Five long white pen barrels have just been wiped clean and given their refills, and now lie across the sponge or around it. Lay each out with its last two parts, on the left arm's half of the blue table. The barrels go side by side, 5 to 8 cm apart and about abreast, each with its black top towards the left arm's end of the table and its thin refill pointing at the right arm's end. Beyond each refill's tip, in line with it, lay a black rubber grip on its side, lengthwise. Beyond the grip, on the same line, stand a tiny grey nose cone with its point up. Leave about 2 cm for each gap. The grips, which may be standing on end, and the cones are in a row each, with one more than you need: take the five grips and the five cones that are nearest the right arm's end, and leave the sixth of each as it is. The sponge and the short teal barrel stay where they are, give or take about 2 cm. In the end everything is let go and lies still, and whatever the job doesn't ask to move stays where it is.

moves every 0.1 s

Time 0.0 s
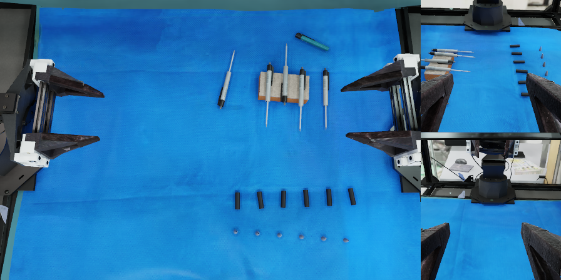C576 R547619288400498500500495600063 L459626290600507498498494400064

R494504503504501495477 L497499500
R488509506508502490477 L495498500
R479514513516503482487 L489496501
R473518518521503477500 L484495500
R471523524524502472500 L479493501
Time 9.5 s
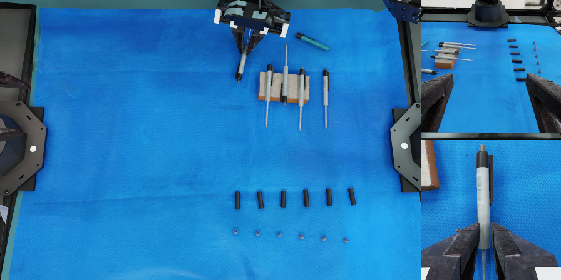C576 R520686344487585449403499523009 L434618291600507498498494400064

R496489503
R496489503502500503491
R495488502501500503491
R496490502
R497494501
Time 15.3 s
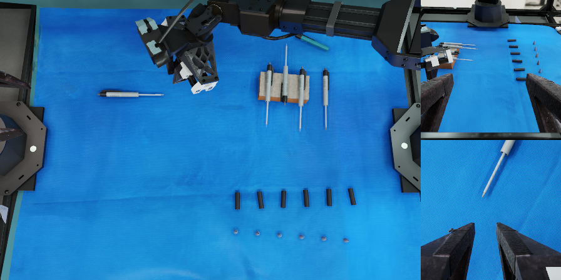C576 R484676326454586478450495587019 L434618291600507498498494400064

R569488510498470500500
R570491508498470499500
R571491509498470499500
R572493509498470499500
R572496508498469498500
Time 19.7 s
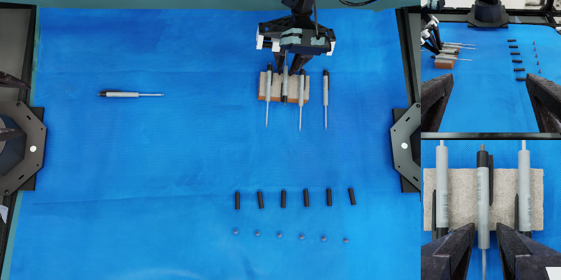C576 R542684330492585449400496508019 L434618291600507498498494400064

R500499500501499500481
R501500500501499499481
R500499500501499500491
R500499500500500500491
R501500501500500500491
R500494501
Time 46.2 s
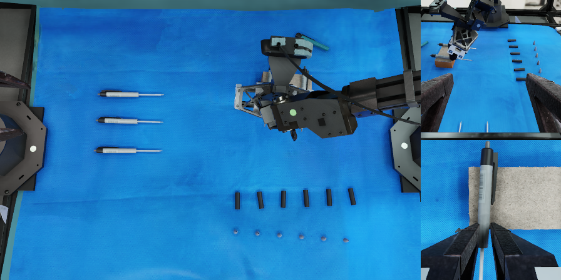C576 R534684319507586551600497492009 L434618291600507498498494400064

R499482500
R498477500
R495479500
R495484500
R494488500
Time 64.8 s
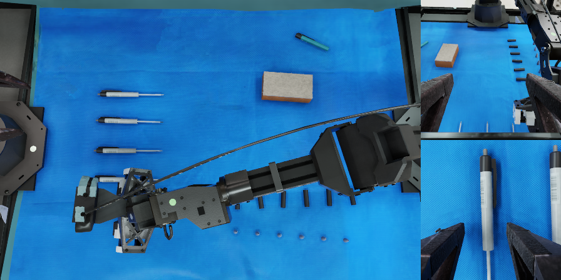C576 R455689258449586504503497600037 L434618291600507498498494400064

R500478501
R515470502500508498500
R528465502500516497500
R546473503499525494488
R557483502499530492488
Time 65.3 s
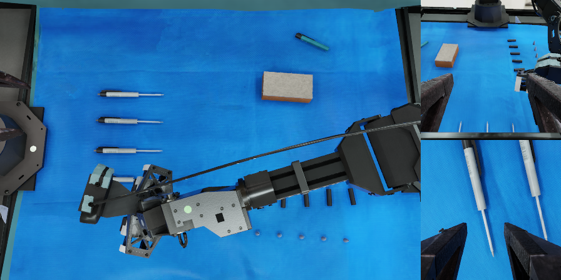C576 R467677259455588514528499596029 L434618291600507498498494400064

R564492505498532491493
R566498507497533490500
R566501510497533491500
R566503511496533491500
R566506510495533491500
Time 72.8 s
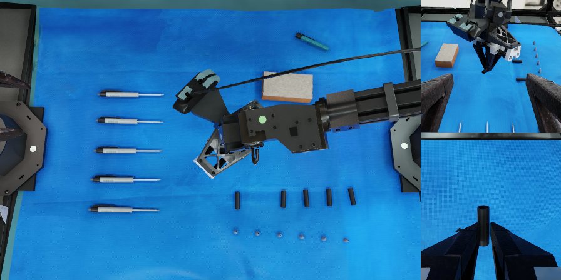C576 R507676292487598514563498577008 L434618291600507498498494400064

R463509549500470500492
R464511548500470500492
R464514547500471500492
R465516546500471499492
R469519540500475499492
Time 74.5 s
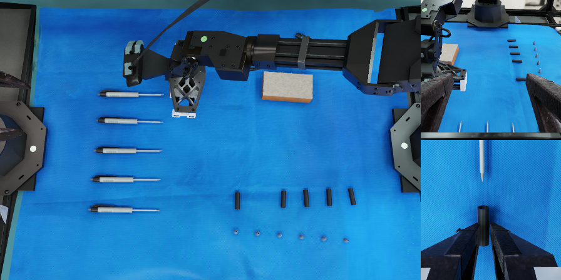C576 R486690322481598503499497600010 L434618291600507498498494400064

R499502499500501500520
R499501499500500500515
hold
hold
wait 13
R500490500
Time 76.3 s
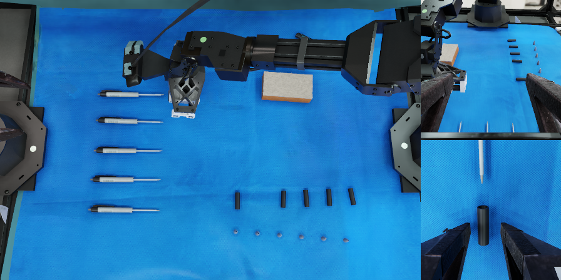C576 R485690322481598503499497600026 L434618291600507498498494400064

R500480500
R509470491500493500500
R517462482500486501500
R529462468500477502500
R538471456500470501500
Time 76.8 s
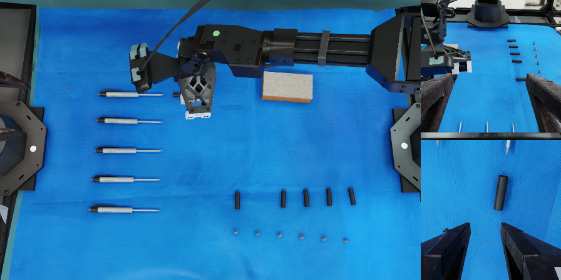C576 R490682319482598500486497599026 L434618291600507498498494400064

R543481449500467501500
R544485448500466501500
R545490450500467500500
R546493451500467499500
R547496451499466499500
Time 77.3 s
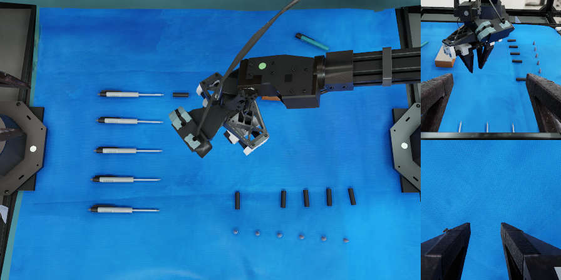C576 R509676296484598490434497575026 L434618291600507498498494400064

R548498451499467499500
R548500452499467499500
R548503452500466499500
R547506453500467499500
R546508455500469499500
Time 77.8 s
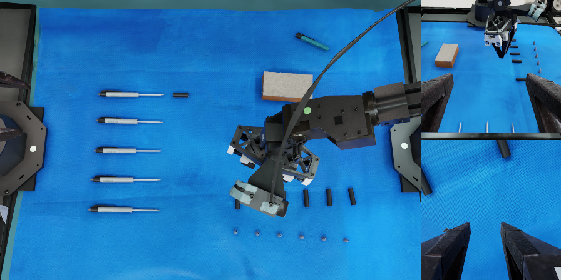C576 R527676275490598484406496533026 L434618291600507498498494400064

R540510462499474498500
R535512469500478498500
R525512480500486498500
R519513487500490498500
R512510493500495498500
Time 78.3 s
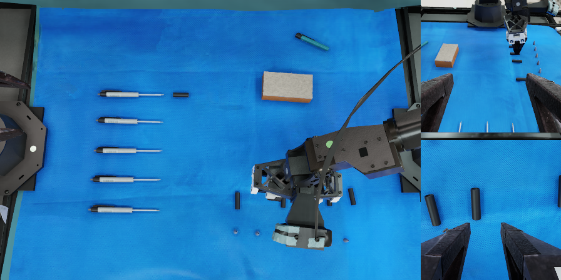C576 R536679265494598482400496508026 L434618291600507498498494400064

R510508498500498498500
R508506499
R508505498500498498500
R508505499500498497500
R507504499
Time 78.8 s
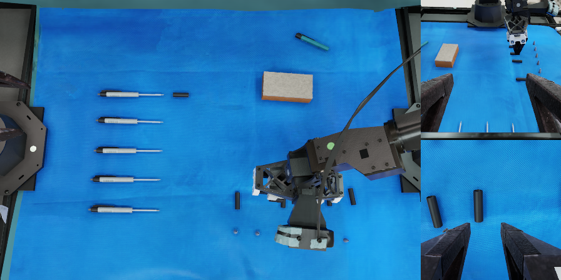C576 R537680264495598482400496507026 L434618291600507498498494400064

R506504498
R504503499
R502502499
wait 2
R501502500
hold
R501509500
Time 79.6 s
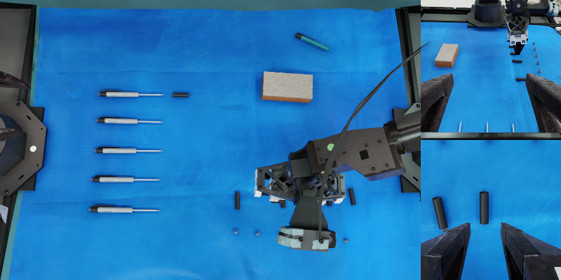C576 R538680264496598482400498506026 L434618291600507498498494400064

R501517500
R500522500
R500523500500501500500
R500519500
R500514500
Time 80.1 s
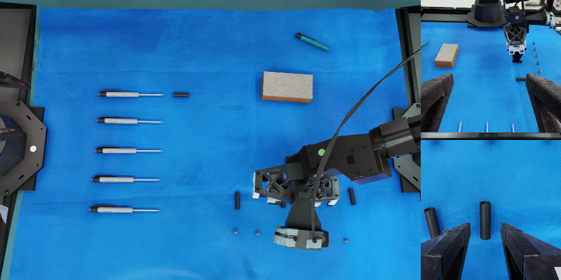C576 R538689264497598482400498507026 L434618291600507498498494400064

R500510500
R500508500
R500504500
hold
hold
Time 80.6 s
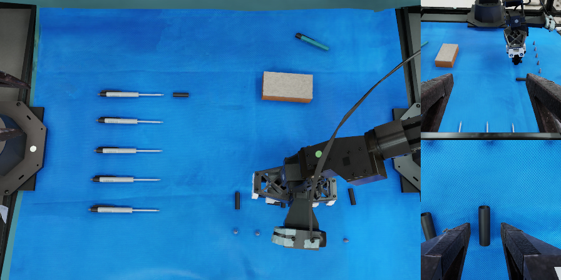C576 R538691264497598482400498507027 L434618291600507498498494400064

hold
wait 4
R501501500500500500473
R500500500500500501473
R500501500500500500485
R500501500500500500492
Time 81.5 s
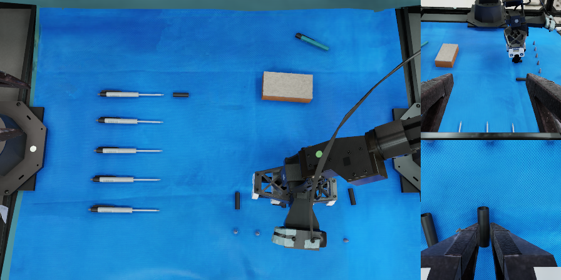C576 R538691264497598482400498507008 L434618291600507498498494400064

R500501501500500500492
R500501500500500500492
R500495500
R500490501
R500483501
R498478501
R495478500
R494482499500501503492
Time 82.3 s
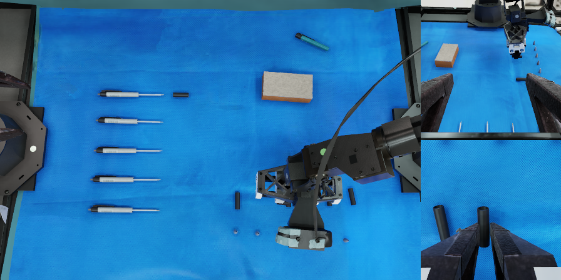C576 R540688264499598482400500506008 L434618291600507498498494400064

R494487500500501503492
R493489499500501503492
R493491499
R494491500
R494492499
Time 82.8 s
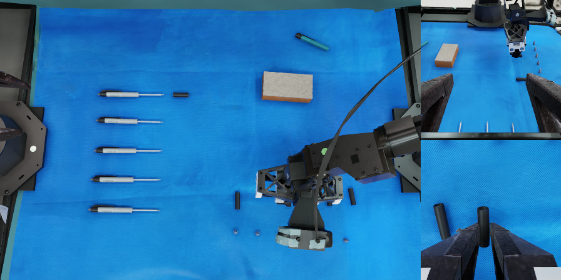C576 R540686264499598482400500507008 L434618291600507498498494400064

R494492499
R495493499
R497496500
R499498500
hold
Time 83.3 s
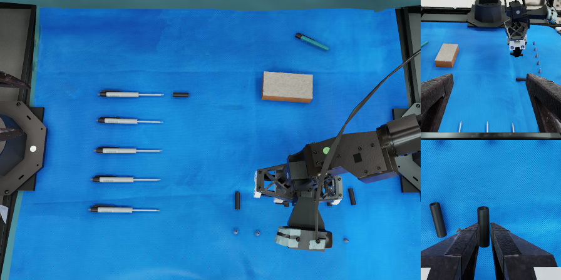C576 R538684264497598482400498507008 L434618291600507498498494400064

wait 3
R496494503500502500492
R492489506500505500492
R480487516499516500492
R469486525499524500492
R460490534500531500492
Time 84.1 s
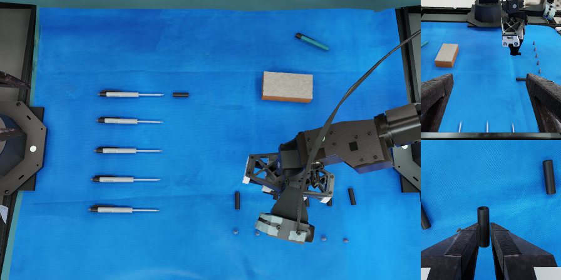C576 R531678268492598482404497528008 L434618291600507498498494400064

R456495537500534500492
R455500538500535499492
R455503538500535499492
R455505539500534499492
R455506539500534500492
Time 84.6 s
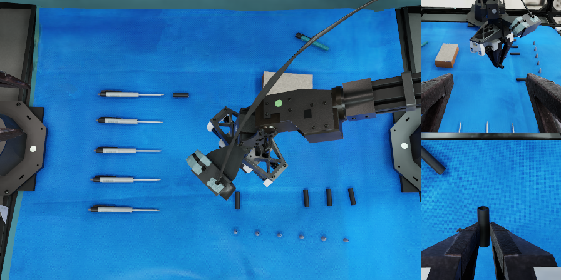C576 R512677284484598489432497574008 L434618291600507498498494400064

R455508539500534500492
R454509539500535500492
R454512538500534500492
R455514539500534500492
R460517536500530500492
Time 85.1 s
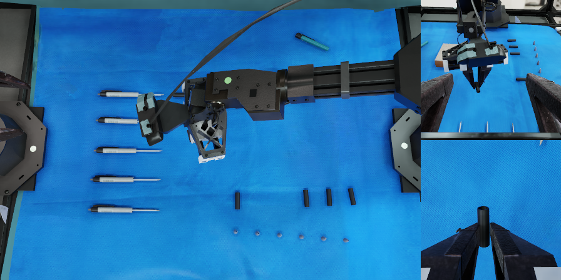C576 R494680297481598497475498597008 L434618291600507498498494400064

R466520532500525500492
R477521523500516500492
R486522516501510500492
R493517510501505501492
R496514507
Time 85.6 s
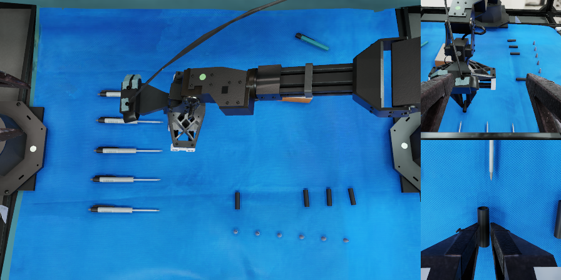C576 R485689304481598502500498600008 L434618291600507498498494400064

R498508506
R500506506
R501506506
R501505505
R501504505
R501504505
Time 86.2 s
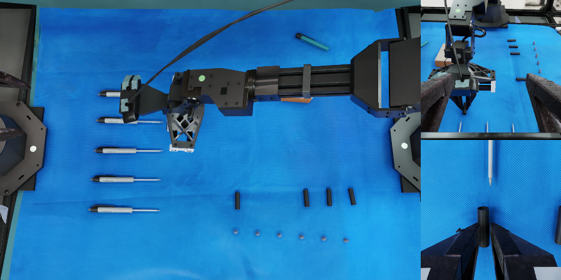C576 R485690305480598502500498600008 L434618291600507498498494400064

R501503505500501500520
R501502504500501499520
R502502502500501499515
hold
hold
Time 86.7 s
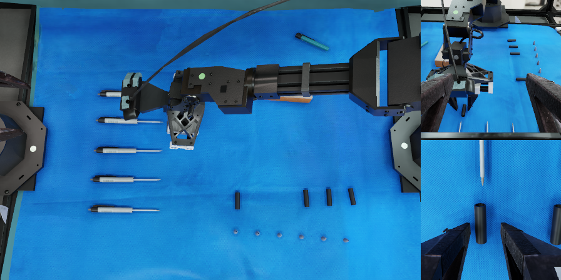C576 R485690306481598503501498600026 L434618291600507498498494400064

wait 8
R500490500
R500480499
R509469494500506501500
R516458488500513503500
R531461478500522503500
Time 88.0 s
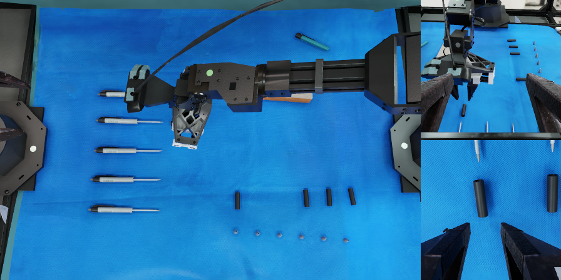C576 R489685305483598504511498599026 L434618291600507498498494400064

R543470468500527502500
R549480463500528502500
R550484463501529502500
R551489466501529501500
R551491467501529501500
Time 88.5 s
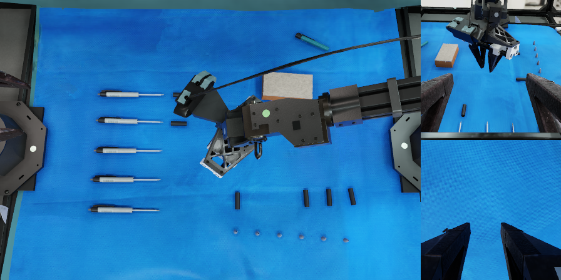C576 R512677289487598513561498579026 L434618291600507498498494400064

R552494467501529501500
R552497467500529501500
R553500467500529500500
R554502468501530499500
R552504470501529499500
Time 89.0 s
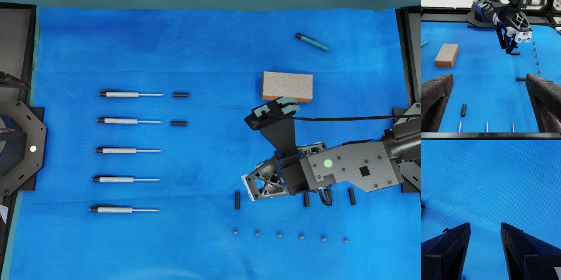C576 R535676274494598517593499538026 L434618291600507498498494400064

R550506471501527499500
R542508476501522499500
R536510481501518498500
R525511487501512498500
R518512492501507498500
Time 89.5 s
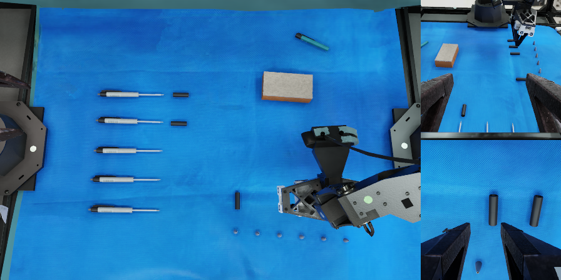C576 R550679264500598518600499506026 L434618291600507498498494400064

R509509497
R505506499
R503504500
R503504500
R503503500
R503504500
R503503500
R502503500
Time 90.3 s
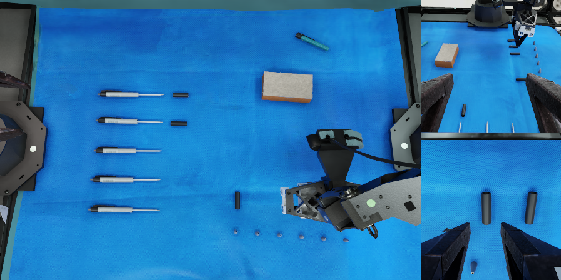C576 R551680263501598518600498505027 L434618291600507498498494400064

R501502501
R501502501
hold
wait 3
R500508500
R500515500
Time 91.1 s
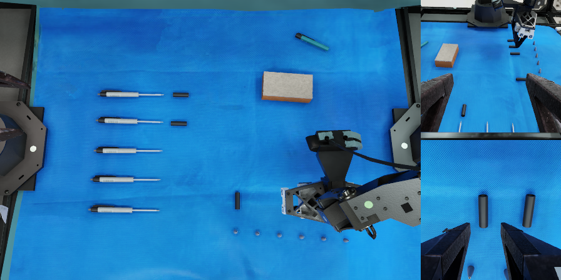C576 R552682263502598519600497505027 L434618291600507498498494400064

R500520499
R500522500
R499518499
R499514500
R498509499
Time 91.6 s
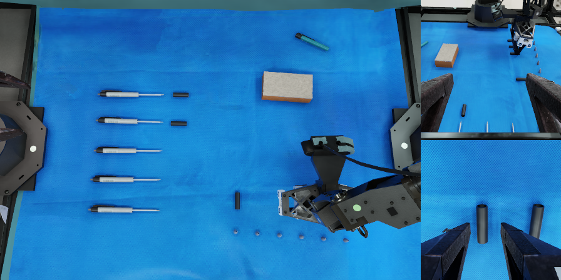C576 R552690263502598519600497505027 L434618291600507498498494400064

R499506500
R499503500
R500502500
hold
hold
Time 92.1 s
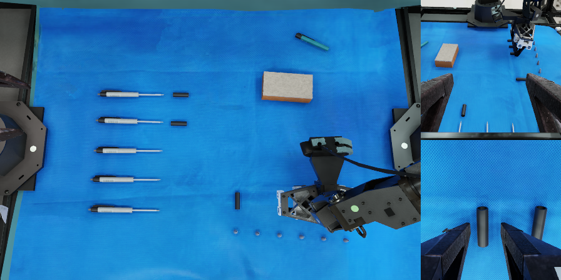C576 R552691263502598519600497505027 L434618291600507498498494400064

R500501500500500500473
R500500500500500500473
R500500500500500500486
R501499500500500500492
R501499500500500500492
R501499500500500500492
R501494500
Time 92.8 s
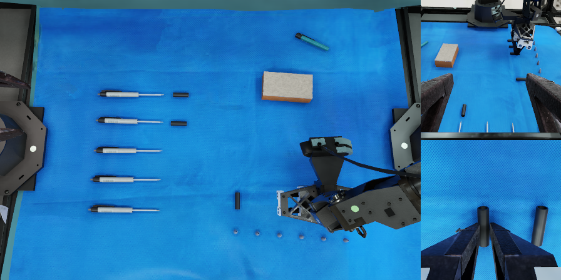C576 R552691263501598519600498505008 L434618291600507498498494400064

R501489501
R500482500
R498477498
R496480497
R495484496498499502492
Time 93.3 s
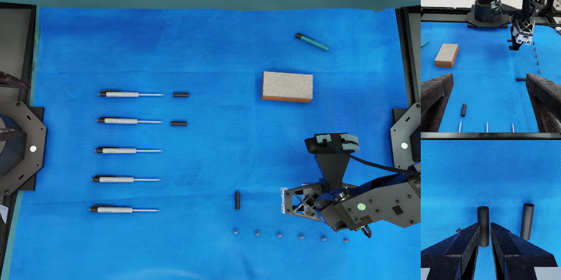C576 R553687264504598521600495504008 L434618291600507498498494400064

R494488496498500502492
R494490497498500503492
R494492497498499503492
R494492497
R495493497
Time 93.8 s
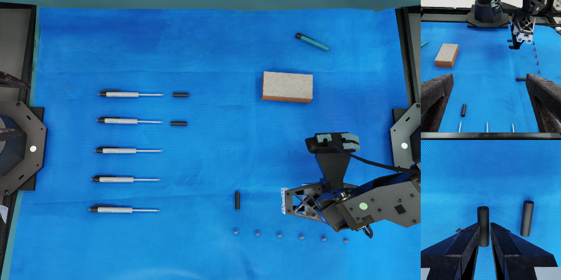C576 R553685264503598520600496505008 L434618291600507498498494400064

R495493497
R496495498
R497497499
R498498499
hold
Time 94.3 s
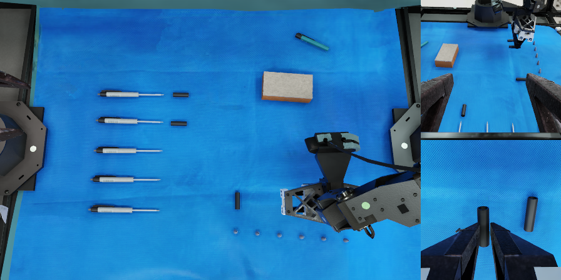C576 R552684263501598519600498505008 L434618291600507498498494400064

hold
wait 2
R495495503500498500492
R490490504501494500492
R476486510501485500492
R463486516501477500492
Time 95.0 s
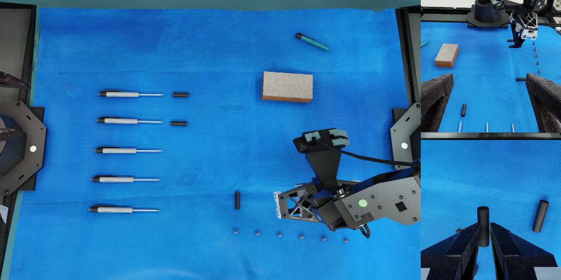C576 R547680264498598518598498520008 L434618291600507498498494400064

R452490521501472500492
R448495523502470500492
R446499523501468500492
R446501523501468500492
R445503523501468500492
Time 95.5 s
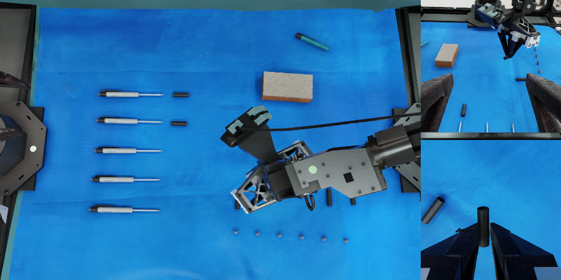C576 R524677274489598516574498567008 L434618291600507498498494400064

R444504522501468500492
R444506522500468500492
R444507522500468500492
R445510522500468501492
R445512522500469501492
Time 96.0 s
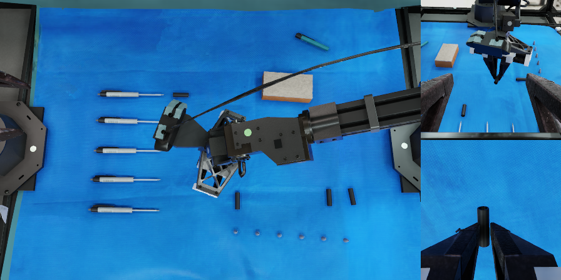C576 R500680284483598508527497596008 L434618291600507498498494400064

R451515519499474501492
R458518517500477500492
R470518511499485500492
R480518507499491501492
R489515503499497501492
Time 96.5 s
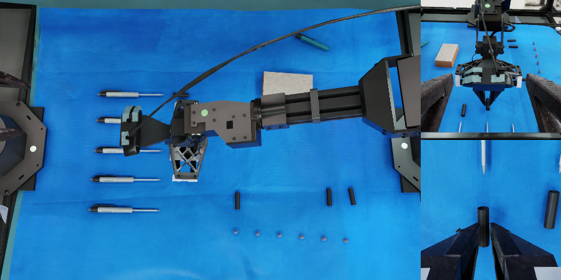C576 R486688290482598503498497600008 L434618291600507498498494400064

R494512501
R496506501
R497502501
R498499501
R498499501
R498499501
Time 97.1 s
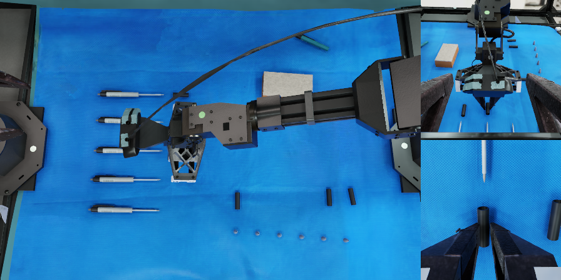C576 R485690290481598502498497600008 L434618291600507498498494400064

R498499501
R499500501500500501520
R499499501500500500520
R500499501500500500515
hold
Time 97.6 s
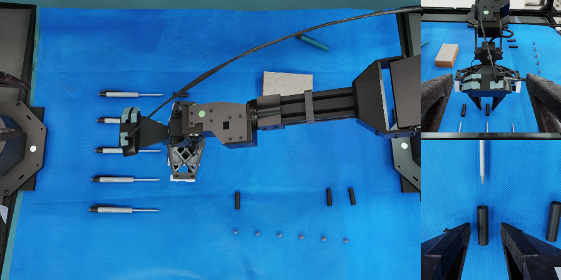C576 R485690290481598502498497600026 L434618291600507498498494400064

hold
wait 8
R500489500
R500478500
R512469496500493501500
R523460491500485502500
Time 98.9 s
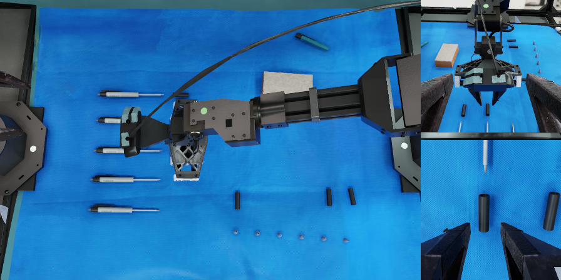C576 R488686290482598501493497600026 L434618291600507498498494400064

R542465486500476502500
R554475481500471501500
R560483478500468501500
R562488475500467500500
R563492474500466500500
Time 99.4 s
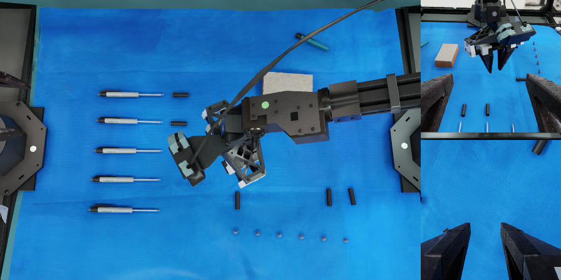C576 R510676284482598493448497585026 L434618291600507498498494400064

R564495474499467500500
R565499475499467499500
R564500476500467499500
R565503476500467499500
R565505476500467498500
